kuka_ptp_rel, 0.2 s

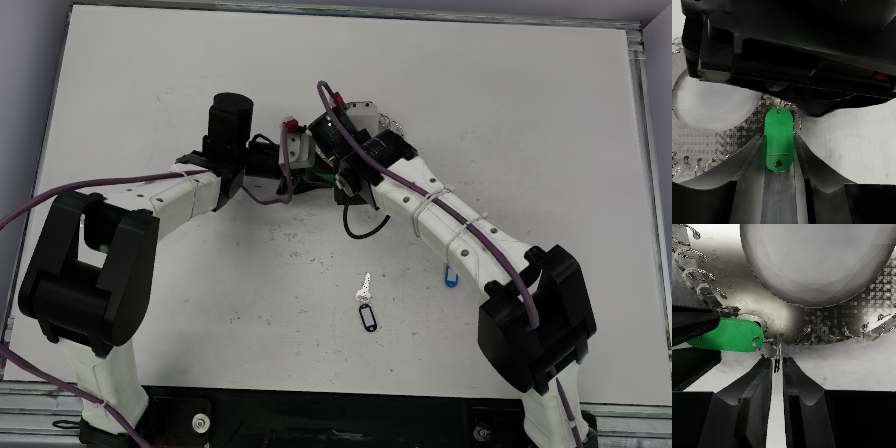R joints 39 133 108 -50 11 32, 385 -12 25, 32 2 -95, 8 -100 0, 7. L joints -16 128 72 15 69 37, 411 35 40, 0 -97 -25, -100 -1 1, 21. Camera 158 17 767, 22 0 -97, 4 -100 1

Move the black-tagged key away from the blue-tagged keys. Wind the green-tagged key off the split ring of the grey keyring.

R: PTP_REL {A1 1.25, A2 -5.11, A3 -10.53, A4 11.34, A5 4.08, A6 -0.20}
R: GRIP(0.0)
L: PTP_REL {A1 0.22, A2 0.63, A3 1.74, A4 -1.94, A5 0.45, A6 0.70}
L: GRIP(0.0)
